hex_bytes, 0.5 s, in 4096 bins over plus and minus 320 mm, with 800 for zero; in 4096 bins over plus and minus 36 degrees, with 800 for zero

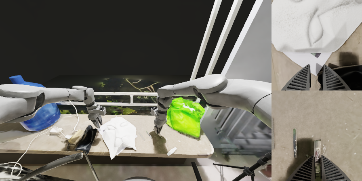R 186 697 504, 0 100 0, 84 0 54, 14. L -308 660 542, 7 100 3, -18 4 -98, 30. Base. Camera 732, 0 50 86, 100 0 0

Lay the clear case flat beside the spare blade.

7EF8008148067EB804EA8800800800800800800BF9800800800
